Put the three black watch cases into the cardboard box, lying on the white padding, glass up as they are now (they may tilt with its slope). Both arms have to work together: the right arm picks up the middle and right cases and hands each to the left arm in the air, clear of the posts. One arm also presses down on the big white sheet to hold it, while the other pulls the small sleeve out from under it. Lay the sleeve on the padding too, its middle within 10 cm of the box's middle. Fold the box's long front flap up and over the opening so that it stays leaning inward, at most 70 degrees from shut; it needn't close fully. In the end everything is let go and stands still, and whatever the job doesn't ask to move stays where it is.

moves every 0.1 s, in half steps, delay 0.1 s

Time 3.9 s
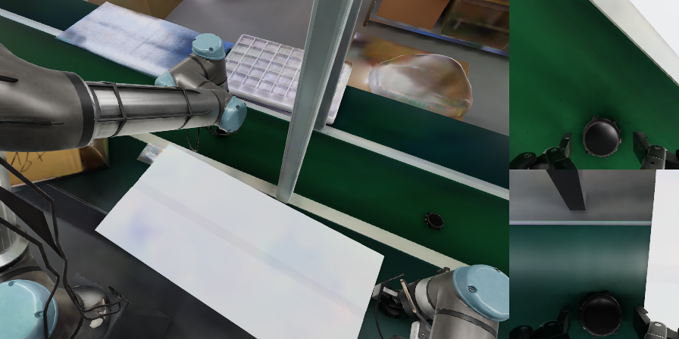C560 R586687262500600500410500543069 L475687398500600500406500466070

L501516502
L500508500
L500504500
hold
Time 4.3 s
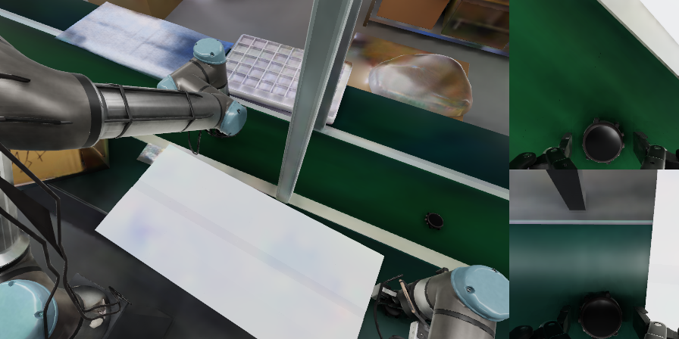C560 R586688262500600500410500543069 L475689399500600500406500466070

hold
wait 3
R500500500500500500460 L500500500500500500460
R500500500500500500460 L500500500500500500460
R500500500500500500460 L500500500500500500460
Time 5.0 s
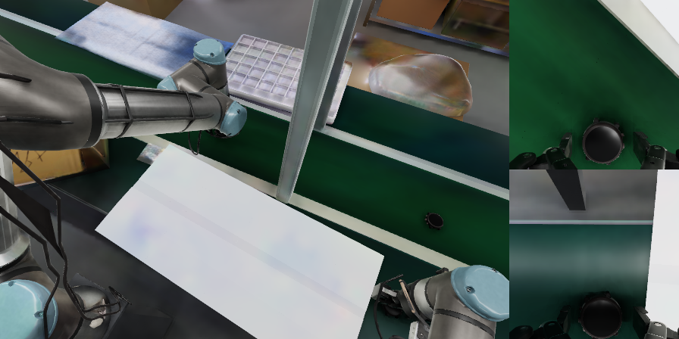C560 R586688262500600500410500543069 L475690399500600500406500467069

hold
R500500500500500500460 L500500500500500500460
R500498500500500500460 L500496500500500500460
R498484501500500500460 L500476500500500500460
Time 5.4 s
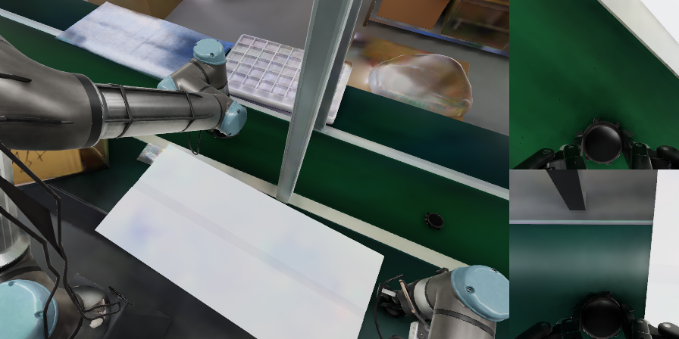C560 R586688262500600500410500543045 L475690399500600500406500467044

R498468501500500500460 L500456500500500500460
R492438506 L500412500
R486410509503500501490 L503372501
R460388519504500505490 L501334502
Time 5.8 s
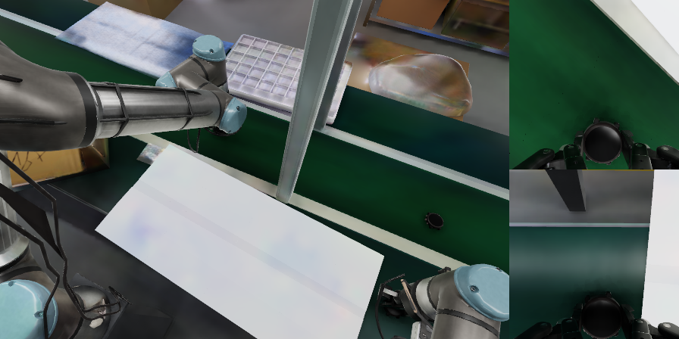C560 R585685262500600499410500543045 L475685398500600499406500467044

R438374528505500506490 L500306500
R404378541505500511490 L485292501
R381388552506500513490 L469286499
R362402559508500516490 L428304499502502499490
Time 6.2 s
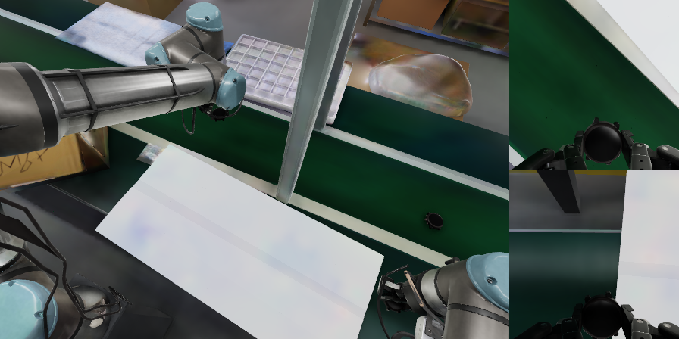C560 R579671265498600501410497543045 L474665398500600499406500467044

R351412564508500516490 L393322498502504499490
R345420565509500518490 L352358497
R341422567509500518490 L324390498500506500490
R340426568509500518490 L304416498
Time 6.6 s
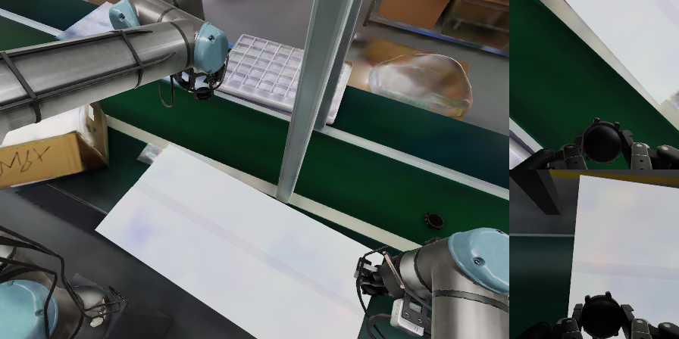C560 R562660272491600504410490543045 L463644398500600500405500468044

R340428568509500518490 L292436495500506500490
R338428569509500518490 L285446496
R338428569509500518490 L283452495500506500490
R338428569509500518490 L282460493
